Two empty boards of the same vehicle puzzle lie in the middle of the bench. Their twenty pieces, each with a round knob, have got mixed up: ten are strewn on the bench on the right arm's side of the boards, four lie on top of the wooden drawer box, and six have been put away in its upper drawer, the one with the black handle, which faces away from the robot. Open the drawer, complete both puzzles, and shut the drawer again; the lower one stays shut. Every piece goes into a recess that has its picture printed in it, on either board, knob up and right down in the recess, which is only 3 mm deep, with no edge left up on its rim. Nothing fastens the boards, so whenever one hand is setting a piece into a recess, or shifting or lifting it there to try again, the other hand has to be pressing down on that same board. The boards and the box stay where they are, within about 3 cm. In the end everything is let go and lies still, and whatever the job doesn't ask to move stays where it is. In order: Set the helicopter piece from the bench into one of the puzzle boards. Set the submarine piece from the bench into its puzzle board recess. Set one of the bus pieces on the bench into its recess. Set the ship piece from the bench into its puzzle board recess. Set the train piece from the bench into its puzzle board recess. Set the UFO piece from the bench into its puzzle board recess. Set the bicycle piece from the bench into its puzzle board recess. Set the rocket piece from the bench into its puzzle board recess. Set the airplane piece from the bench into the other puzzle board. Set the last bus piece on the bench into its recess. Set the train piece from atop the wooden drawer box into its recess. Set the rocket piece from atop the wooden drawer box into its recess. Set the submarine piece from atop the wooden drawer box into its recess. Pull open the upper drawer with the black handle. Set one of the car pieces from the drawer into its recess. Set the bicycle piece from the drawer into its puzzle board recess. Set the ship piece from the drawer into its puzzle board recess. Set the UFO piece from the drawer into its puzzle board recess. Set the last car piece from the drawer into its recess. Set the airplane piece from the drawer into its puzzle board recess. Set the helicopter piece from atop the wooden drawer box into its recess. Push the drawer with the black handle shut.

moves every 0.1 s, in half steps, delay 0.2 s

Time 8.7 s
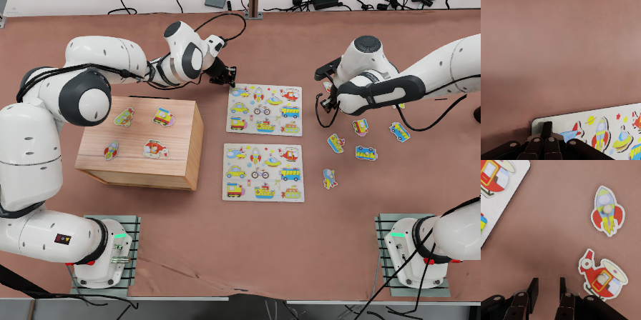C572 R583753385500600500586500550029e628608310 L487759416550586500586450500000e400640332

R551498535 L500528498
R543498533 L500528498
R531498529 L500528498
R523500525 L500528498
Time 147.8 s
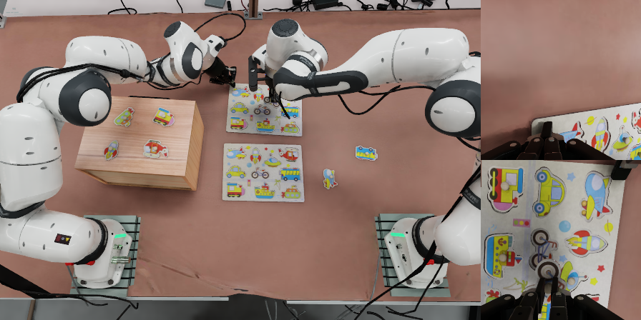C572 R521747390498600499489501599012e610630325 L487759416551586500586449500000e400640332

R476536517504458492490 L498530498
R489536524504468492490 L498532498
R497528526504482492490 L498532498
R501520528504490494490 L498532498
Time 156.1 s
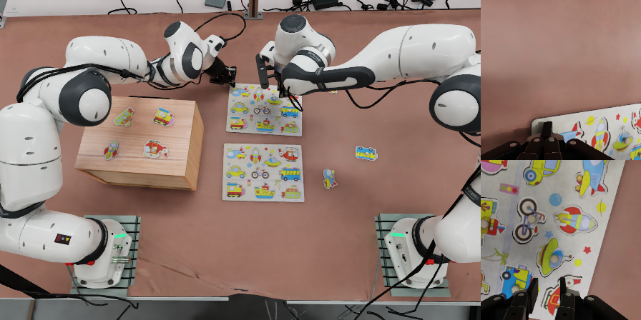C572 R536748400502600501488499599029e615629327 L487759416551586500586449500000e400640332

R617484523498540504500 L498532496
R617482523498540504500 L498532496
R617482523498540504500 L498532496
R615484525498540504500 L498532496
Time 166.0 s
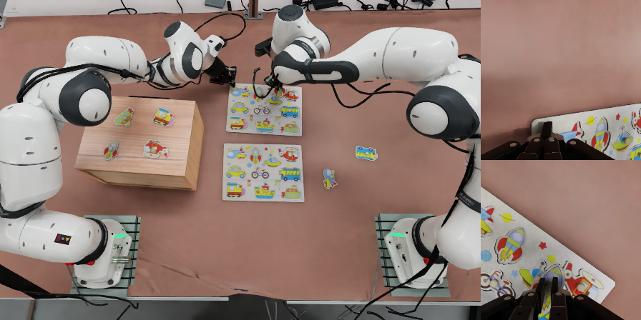C572 R529748405502600499587499549012e605635326 L487759416551586500586449500000e400640332

R421518518504530504490 L498534496
R447522521504524504490 L498532496
R463522521504520504490 L498532496
R477512519504516504490 L498532496
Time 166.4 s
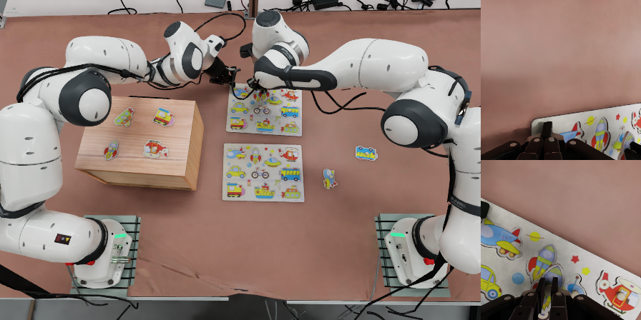C572 R516752404502600499593498536012e597644326 L487759416551586500586449500000e400640332

R483502518504512504490 L498532496
R486492516504510504490 L498532496
R484484516506508504490 L498532496
R484480516506506504490 L498532496
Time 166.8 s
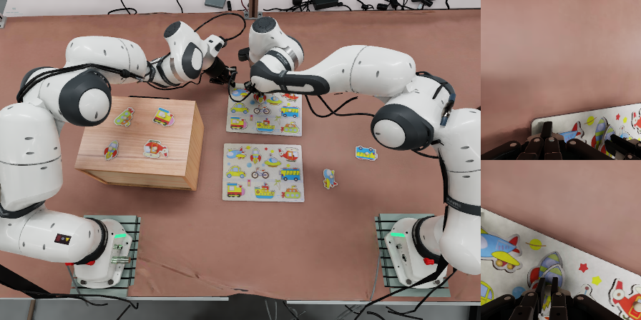C572 R515758404502600498595498531012e595650327 L487759416551586500586449500000e400640332

R484478516506506504490 L498532496
R484478516506506504490 L498532496
R486478516506506504490 L498532496
R486478514506506504490 L498532496
R486478514506506504490 L498534496
R484478514506506504490 L498534496
R486478514506506504490 L498534496
R486478514506506504490 L498532496
R486478514506506504490 L498532496
R486478514506506504490 L498532496
R486478514506506504490 L498532496
R486480514506506504490 L498532496
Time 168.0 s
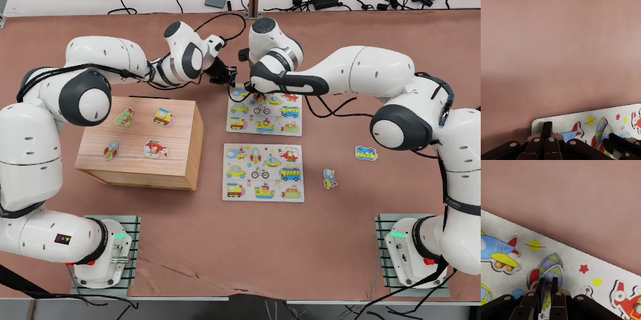C572 R514758404502600499595498531012e594651327 L487759416551586500586449500000e400640332

R492484508 L498532496
R496488504 L498532496
R500492502 L498534496
R502492502 L498534496
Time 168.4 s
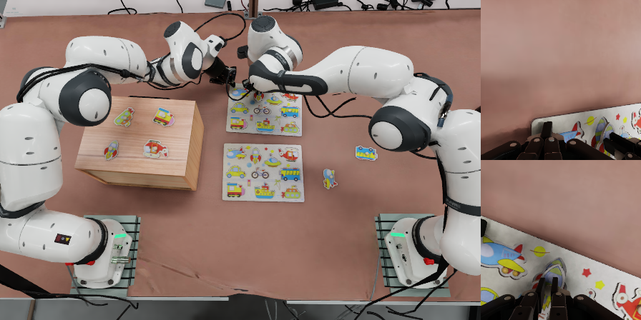C572 R512757406501600501596499529012e594651326 L487759416551586500586449500000e400640332

R502494500 L498534496
R502494500 L498534496
R502494500 L498534496
R502494500 L498532496
R502494500 L498532496
R502494500 L498532496
R502494500 L498532496
R502494498 L498532496
R502496498 L498532496
R502498496 L498532496
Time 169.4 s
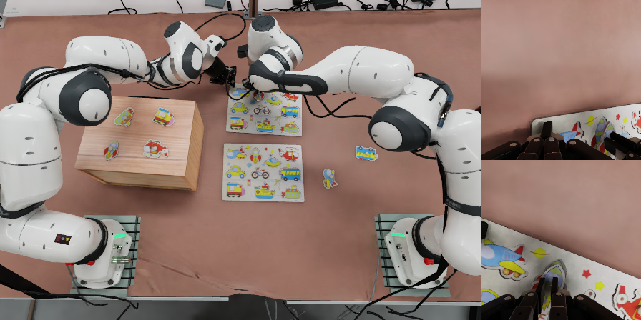C572 R512756406500600501596499528012e594651326 L487759416551586500586449500000e400640332

R504498496 L498534496
R504498496 L498534496
R504500496 L498534496
R504500496 L498534496
R504500496 L498534496
R502500496 L498534496
R502500496 L498532496
R502500496 L498532496
R502500496 L498532496
R502500496 L498532496
R504500496 L498532496
R504500496 L498532496
R504500496 L498532496
R504498496 L498532496
R502498496 L498532496
R500502502 L498532496
R498506508 L498532496
R498508508 L498532496
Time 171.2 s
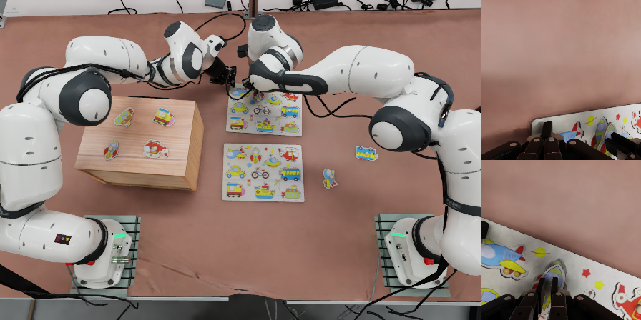C572 R513756406500600501596499528012e594651326 L487759416551586500586449500000e400640332

R498510508 L498534496
R496514506 L498534496
R494516506 L498534496
R494516504 L498534496
R494516506 L498534496
R494514506 L498534496
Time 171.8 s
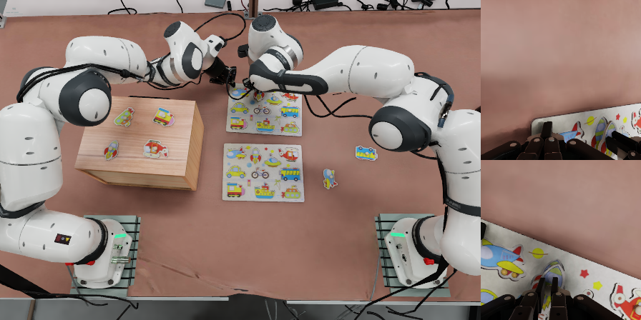C572 R513756407501600501596499528012e594651326 L487759416551586500586449500000e400640332

R492514508 L498534496
R492514508 L498532496
R492514508 L498532496
R492512508 L498532496
R492512508 L498532496
R492512508 L498532496
R492514508 L498534496
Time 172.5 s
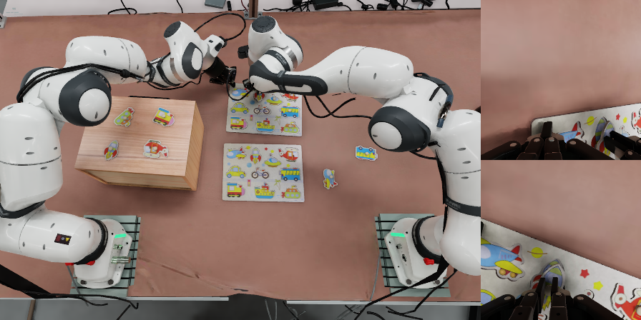C572 R513757406501600501596499528012e594651326 L487759416551586500586449500000e400640332

R492514508 L498532496
R492514508 L498534496
R492516508 L498532496
R492516508 L498532496
R492516508 L498534496
R492512510 L498532496
R492510510 L498534496
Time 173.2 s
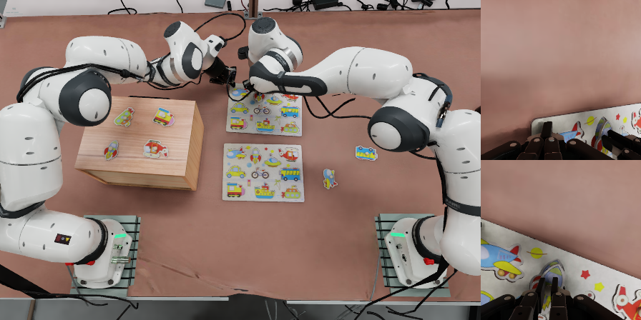C572 R513758406501600501596499528012e594652326 L487759416551586500586449500000e400640332

R492508510 L498534496
R492506510 L498532496
R492506510 L498532496
R492506510 L498532496
R492506510 L498532496
R492506508 L498532496
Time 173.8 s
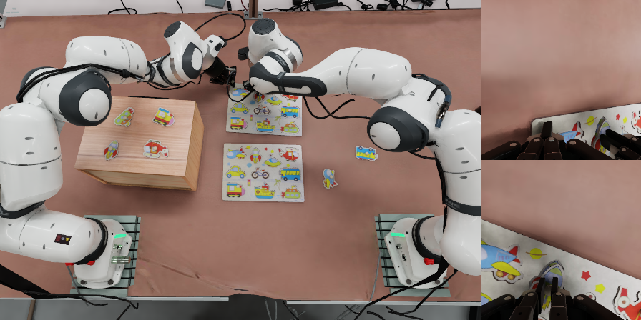C572 R513759406501600501596499528012e593652327 L487759416551586500586449500000e400640332

R494504506 L498534496
R498504502 L498534496
L498534496
L498534496
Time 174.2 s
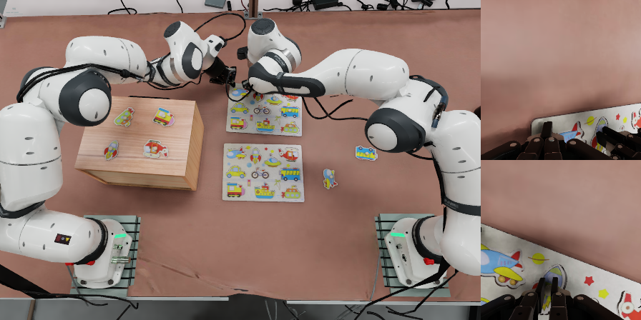C572 R512760407500600501596500528012e593654327 L487759416551586500586449500000e400640332

L498534496
R500498500500498498517 L498534496
R500498500500498498517 L498532496
R500498500500498498517 L498532496
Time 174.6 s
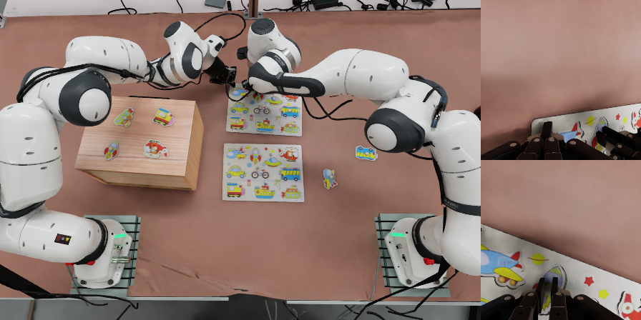C572 R512760407500600501596500528012e593654327 L487759416551586500586449500000e400640332

R502500498500498498509 L498532496
R506498498 L498532496
R508498498 L498532496
R508498498 L498532496
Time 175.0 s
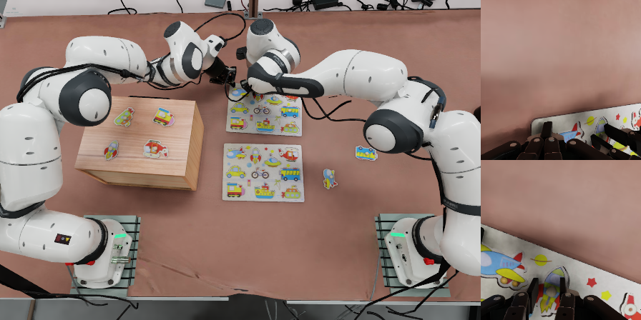C572 R511760407500600502596500528029e593655327 L487759416551586500586449500000e400640332

R508498498 L498532496
R508498498 L498532496
R508498498 L498532496
R508498498 L498532496
R508498498 L498532496
R506498498 L498532496
R506498500 L498532496
R506498500 L498532496
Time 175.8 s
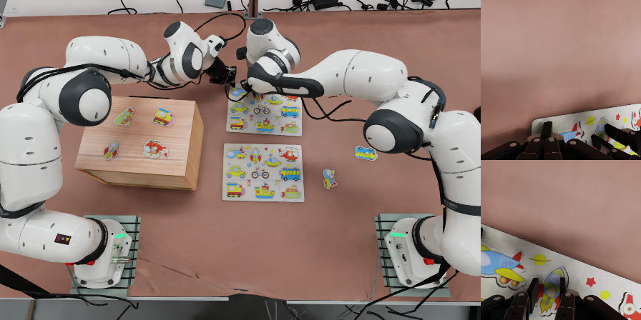C572 R512760407501600501596499528029e593655327 L487759416551586500586449500000e400640332

R504498500 L498532496
R504498500 L498532496
R504498500 L498532496
R504498500 L498532496
R504498500 L498532496
R504498500 L498532496
L498532496
L498532496
L498532496
L498532496
L498532496
L498532496
L498532496
L498532496
L498532496
L498532496
R500482498 L488520496
R500466498 L480508495500502502500
R508440486498502500500 L464486495514518506500
R517422472 L448462493528532511500
R538426441498504502500 L443434472544548517500
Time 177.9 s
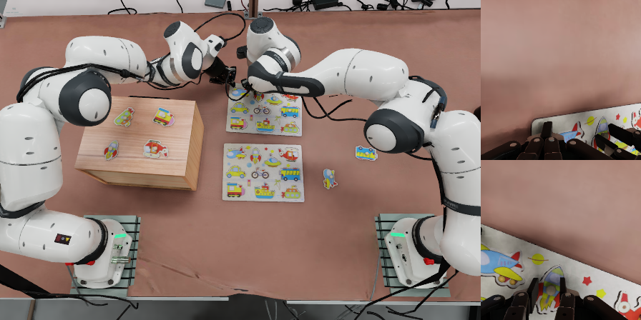C572 R512757408501600502596498529029e593652326 L487759417551586501586449498000e399639332

R559436410498506502500 L439406446553560524500
R573462382496508504500 L456398411557566528500
R586480366496510504500 L469400383557570532500
R590492360498512504500 L484416365557570538500
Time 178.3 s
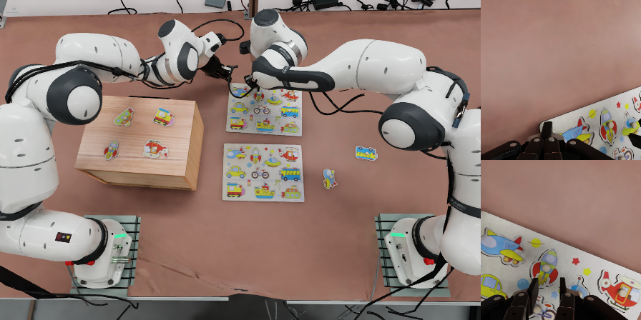C572 R518747402502600502596497529029e598638323 L483750417548587510583458464000e397632328

R590498358498512504500 L494432362557570540500
R586496360498512506500 L502442364557570542500
R584494364498514506500 L504444372557570542500
R580490368500514508500 L503442378555570544500
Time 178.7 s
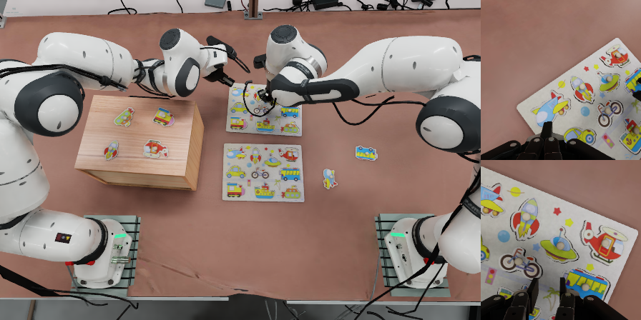C572 R531747384504600501596496528029e606621315 L488740400541589520567486427000e399618316

R580488372500514508500 L503438384555568546500
R578488374500514508500 L503434388553566546500
R576486376502514508500 L507430388551564545500
R573486380502514508500 L509436384547560545500
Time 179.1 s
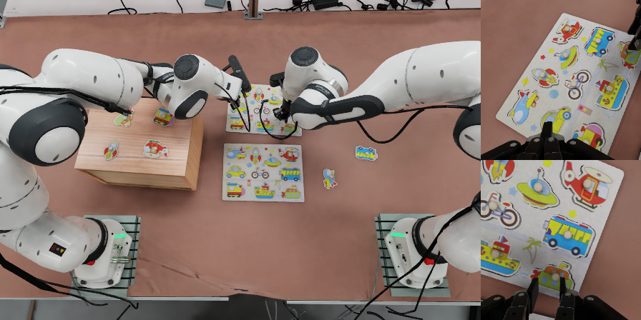C572 R544748366504600499597497525029e613610305 L493735384531590531532521408000e407609302

R573486380502514508500 L507444384545560545500
R573484382502514508500 L499464384543558547500
R573484386504514508500 L493478386543556549500
R573482388504512508500 L485494390541554551500
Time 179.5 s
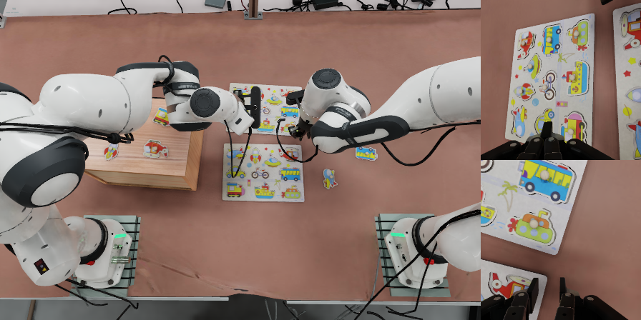C572 R557749348503600498597497523029e619601294 L500730366524587543489546412000e412604287

R573482390506512506500 L483504393541554553500
R567484402506510506500 L481512399541554553500
R561486412506508506500 L481514401540556555500
R546494431508506508500 L483514401538556559500
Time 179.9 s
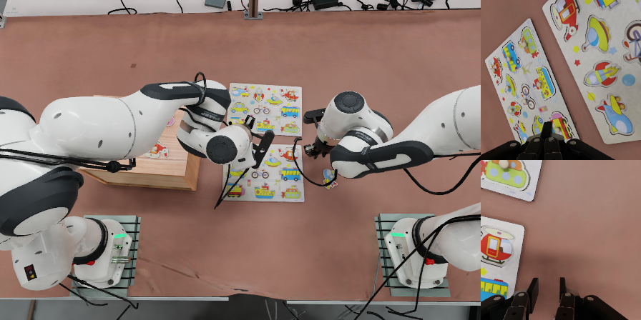C572 R569749331503600497598497518029e625596282 L502734348516583553449553432000e414602278

R534502445508506508500 L487516404538558561500
R517510462506504508500 L491518408536556563500
R505516474506504508500 L494526412536556565500
R492514490504504508500 L498532426532550563500
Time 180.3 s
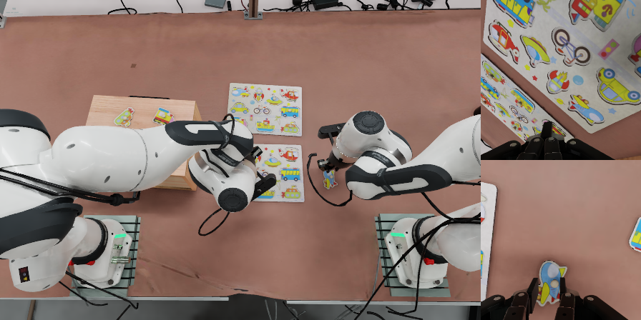C572 R578751320503600498599497516029e628594274 L501739330508577563417540462000e418603272

R484514498504504508500 L500536436530546559500
R478512501504504506500 L505536458525536549500
R474512503504504506500 L509534476523530543500
R474508505502504506500 L510528496517520530500
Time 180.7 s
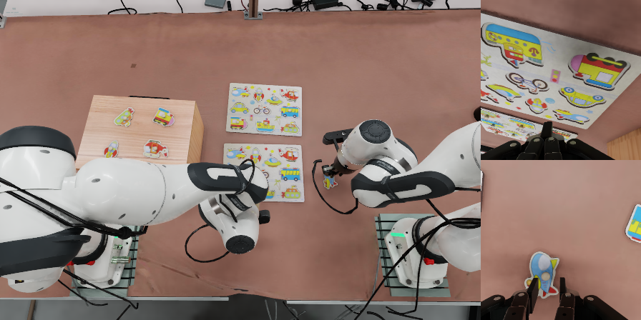C572 R580753318503600499599498516029e628594274 L500746315503570571401514490000e425606267

R476506505502504506500 L510524506513512520500
R476502507504504506500 L510514514512504508500
R476500509504504506500 L509506518510500502500
R476500509504504506500 L509496520510500500500
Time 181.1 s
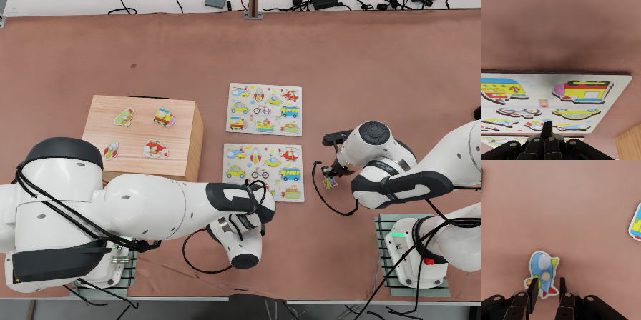C572 R580754318503600498599498517029e628594275 L500753312500568574400500500000e431611265

R476500507504504506500 L509488518510500498500
R476500507504504506500 L509482518510500496500
R476502507504504506500 L509480518510500496500
R478502507502504506500 L509478518510500496500
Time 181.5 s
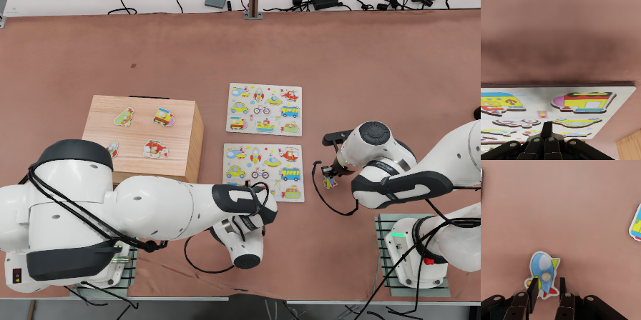C572 R580754318502600499599498517029e628594275 L500756312499568574400498500000e433613266

R478502507502504506500 L509478518510500496500
R478502507502504506500 L507478518510500496500
R478500507502504506500 L507478518510500496500
R478500507504504506500 L507478518510500496500
R480500505502504504500 L507478518510500496500
R482502505502504504500 L507478518510500496500
R482502503502504504500 L508480516508500496500
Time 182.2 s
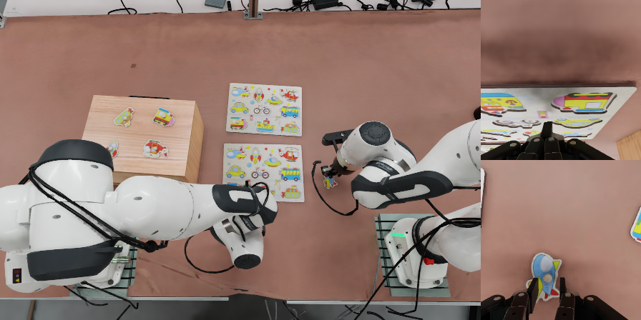C572 R579754319501600499599499517029e627594275 L500755312499567574400498500000e433613265

R482500503502504504500 L508486512506500496500
R482500503502504504500 L504490510
R482500503 L502492508
R482500503 L500494508
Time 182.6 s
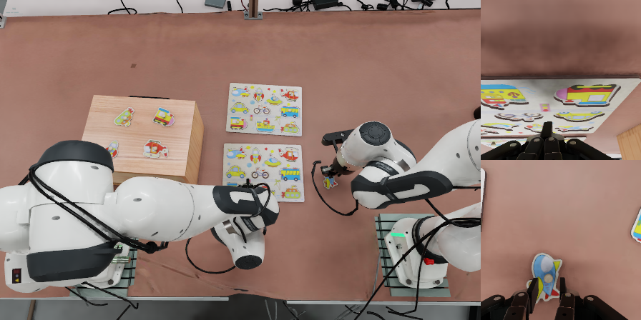C572 R579754319501600499599499517029e627594275 L501754313499565576400498500000e433613265

R482500503 L500494506
R482500503 L500494506
R482500503 L500494506
R486500504 L500494506
R488500502 L500494506
R492500502 L500494506
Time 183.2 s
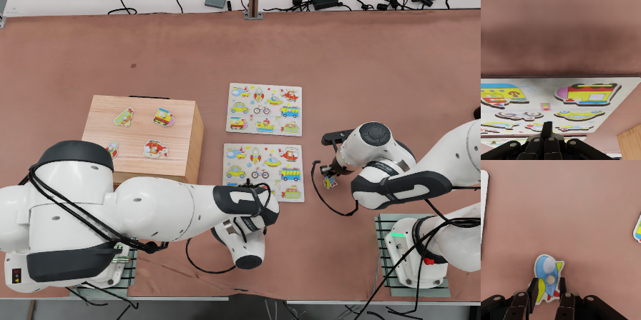C572 R578754319500600500599500516029e627594275 L501753313499565576400498500000e433613265

R494500504 L500496502
R494500504
R494500504
R494500504
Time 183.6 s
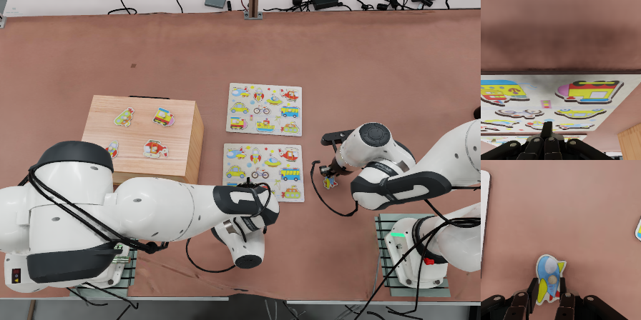C572 R578754319500600500599500516029e627594275 L502753314500564577400499500000e433613265

R494500504
R494498504
R494498504 L496504500
R496500502 L496512500
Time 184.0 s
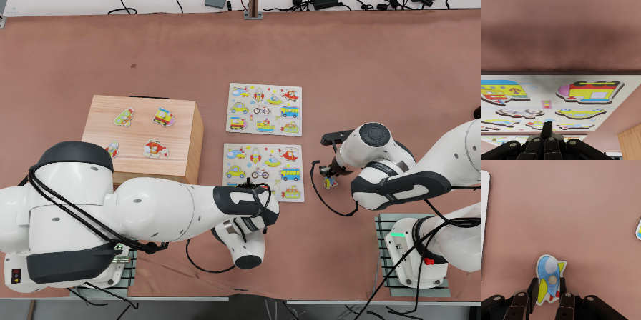C572 R577754319500600500599500515029e627594276 L502753314500564577400500500000e433613265

L494522500
L494530500
L492534500
L494538500
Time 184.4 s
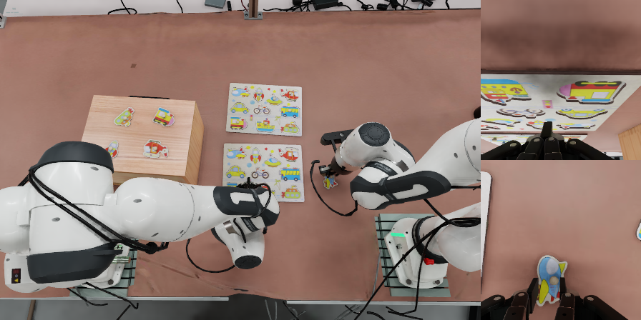C572 R577754319500600500599500515029e627594276 L502753314500564577400501500000e434613265

L496538500
L500536498
L504536498
L506532498
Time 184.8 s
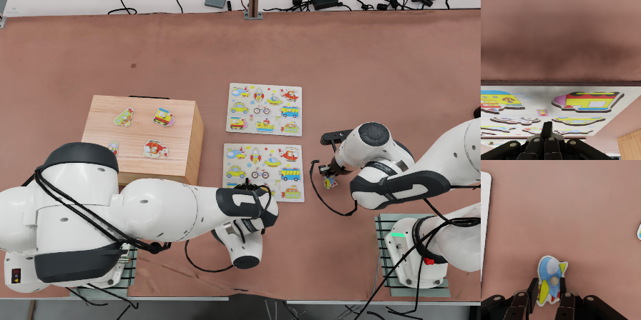C572 R577754319500600500599500515029e627594276 L500757314500564577400500500000e435615265

L508530498
L508530498
L508528498
L508530496
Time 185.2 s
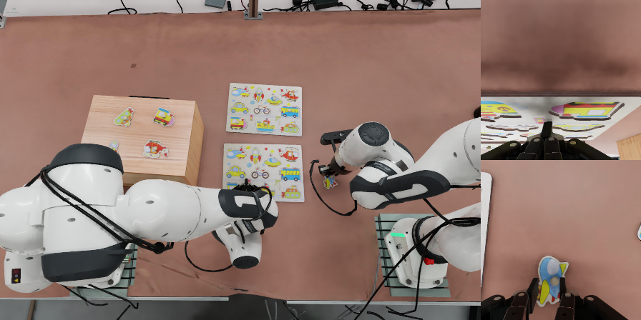C572 R577754319499600500599500515029e627594276 L500759315500563577400500500000e436616265

L508534496
L506534496
L506536496
L506540496
L506542496
L506544496
L504544496
L504546496e518518505
L504546496
L504548496e518518505
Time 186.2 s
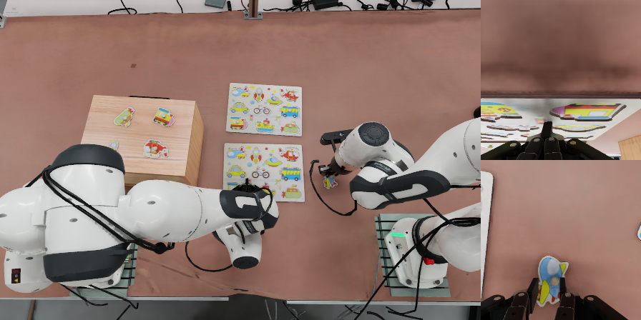C572 R577754319500600500599500515029e627594277 L501759315501562578400501500000e437616265

L504548494e518518505
L502550494e516518504
L502550494494500502500e516518504
R504508500 L502552494494500502500
R508516500 L502552494494500502500
R508516500 L502552494494500502500
R504520500 L502552494494500502500
R502522502 L502552494494500502500
R500518502 L500554494494500502500
R500518504 L500554494494498502500
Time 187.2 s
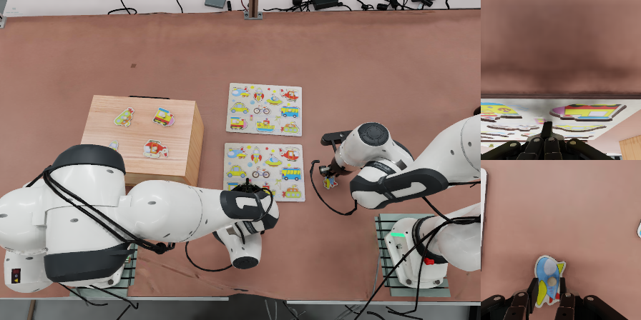C572 R578756319500600499599500514029e626595279 L501759315501562578400501501000e437616265

R500518506 L500554494494498502500
R500516508 L500554494494498502500
R500514508 L500554494492498504500
R500512506 L500554494492500504500
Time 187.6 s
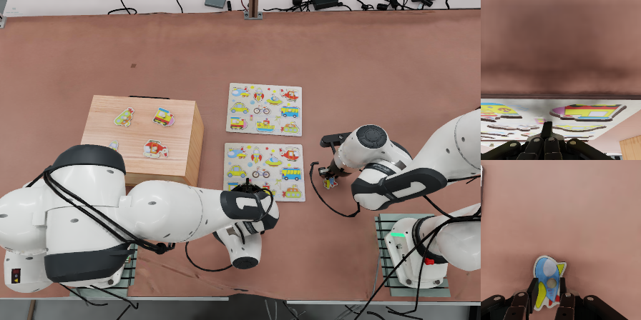C572 R578759318500600499599500514029e625596282 L501759315501562578400501501000e437617265

R500512506 L500554494492500504500
R498508504 L500554494492500504500
R498508504 L500554494492500504500
R498506504 L500556494492500504500
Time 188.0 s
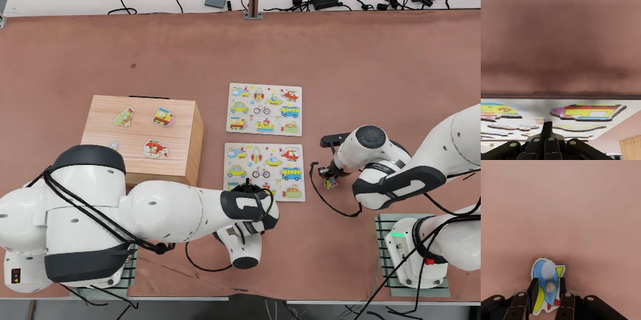C572 R578760319500600499599500514029e624596284 L501759315501562578400501501000e437617265

R498504504 L500556494492500504500
R498502502 L500556494492500504500
R496502502 L500556494492500504500
R496502502 L500558494492500504500
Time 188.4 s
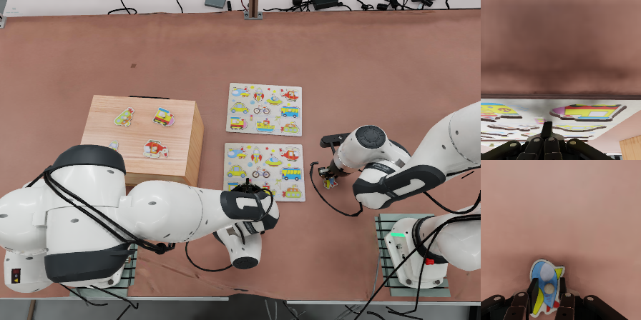C572 R578761319500600499599500513029e624597285 L501759315501562578400501501000e437617265

R496502502 L500558494492500504500
R496502502 L500558494492500504500
L500558494492500504500
L500558494492500504500
R498502500500500500471 L500558494492500504500
R500502498500500500471 L500558494492500504500
R500502498500500500472 L500558494492500504500
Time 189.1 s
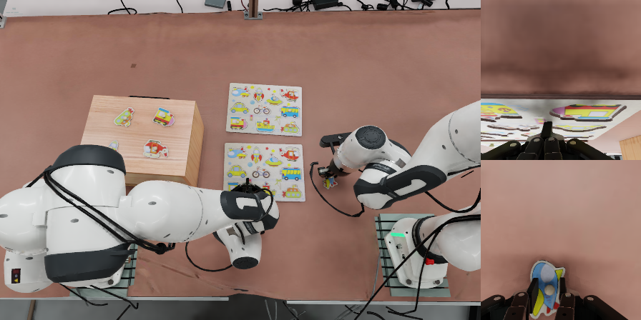C572 R578761319500600500599500514028e624597285 L501759315501562578400501501000e437617265

R502502494498500498487 L500558494492500504500
R502502494498500498488 L500558494492500504500
R502502494498500500488 L500558494492500504500
R502502494 L500558494492500504500
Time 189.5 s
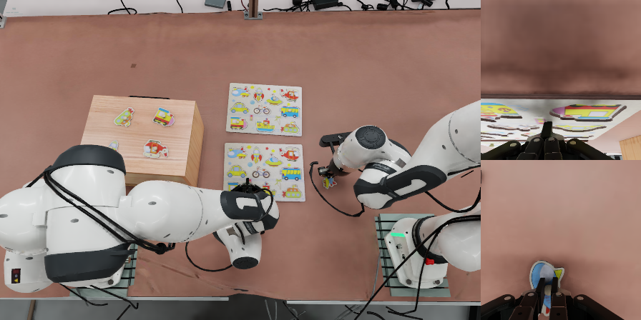C572 R578760320499600500599500514012e624597285 L501759315501562578400501501000e437617265

R502502494 L500558494492500504500
R502502494 L500558494492500504500
R502502494 L500558494492500504500
R502502494 L500558494492500504500
R502502494 L500558494492500504500
R502502496 L500558494492500504500
R504502496 L500558494492500504500
R504502498 L500558494492500504500
R506502498 L500558494492500504500
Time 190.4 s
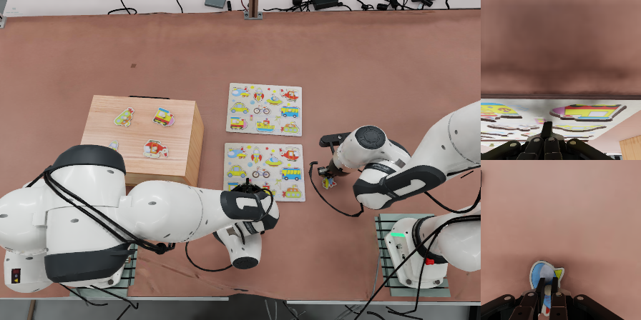C572 R577760319499600500599501513012e624597285 L501759315501562578400501501000e437617265

R506502498 L500558494492500504500
R506502498 L500558494492500504500
R506502498 L500558494492500504500
R506502498 L500558494492500504500
R506502498 L500558494492500504500
R506484498 L500558494492500504500
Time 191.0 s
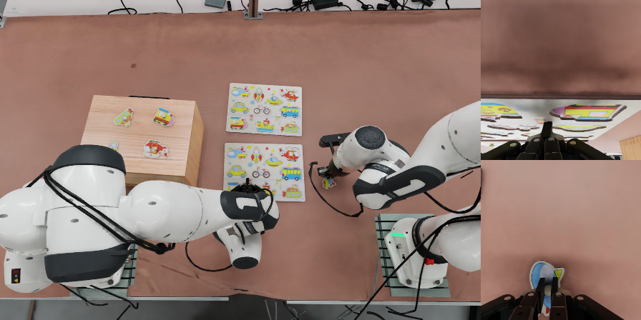C572 R577760319499600500599501514012e623597285 L501759315501562578400501501000e437617265

R506466500 L500558494492500504500
R498442502500486498490 L500558494492500504500
R490418508504474496490 L500558494492500504500
R463408523508466498490 L500556494492500504500
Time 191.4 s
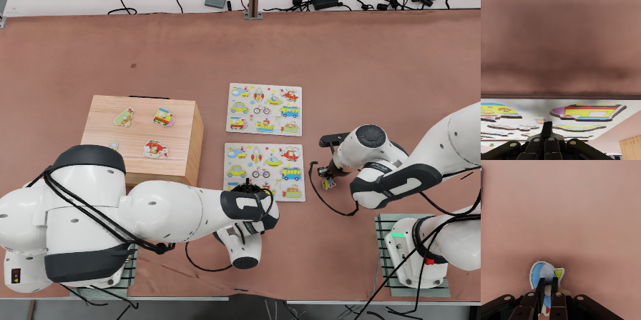C572 R577760318499600497599502515012e624596282 L501759315501562578400501501000e437617265

R443408530508460498490 L500556494492500504500
R443426528508468498490 L500556494492500504500
R429446526504466500490 L500556494492500504500
R421464528504464500490 L500556494492500504500
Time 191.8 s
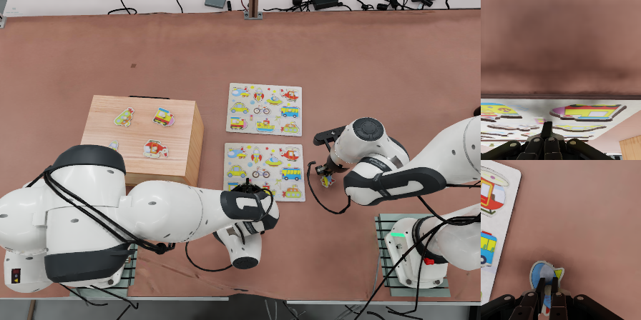C572 R572751320500600498595501531012e626594276 L501759315501562578400501501000e437617265

R429474526502466498490 L500558494492500504500
R421484528502464498490 L500558494492500504500
R413492532500462496490 L500558494492500504500
R421494530500466498490 L500558494492500504500
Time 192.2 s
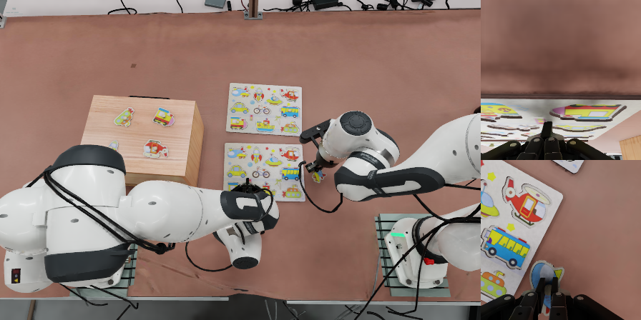C572 R561746323499600500588501548012e625595276 L501759315501562578400501501000e437617265

R415496532500466498490 L500558494492500504500
R411494536502462498490 L500558494492500504500
R423494532502466496490 L500556494492500504500
R417492534502464496490 L500556494492500504500
